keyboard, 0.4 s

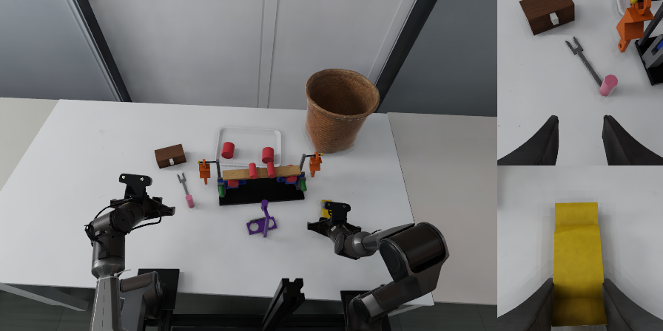R 286 924 397, 5 77 64, 100 0 -8, 36. L -255 741 377, 10 75 65, 99 0 -14, 36. Camera 937, 1 83 56, 100 -2 0

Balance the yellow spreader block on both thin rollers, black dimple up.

R> x36
